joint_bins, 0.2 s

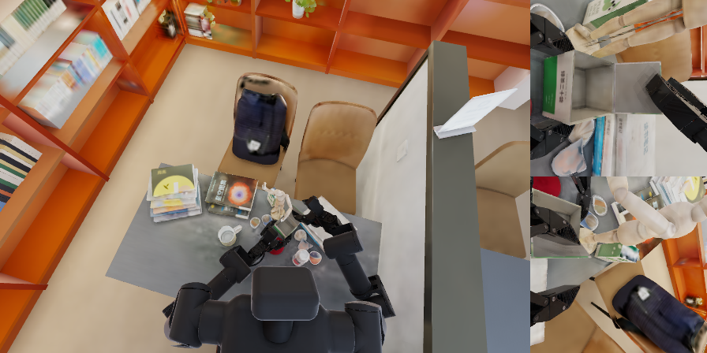R joints -8 -27 20 -132 5 73 41, 457 -97 138, 48 50 -72, 76 -64 6, 64. L joints 8 23 -38 -114 9 30 2, 376 -38 27, 66 -56 -50, -64 -77 0, 84. Camera 79 45 1292, 41 3 -91, 9 -100 1

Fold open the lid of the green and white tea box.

124 126 129 125 129 134 129 174 128 128 128 128 128 128 128 189
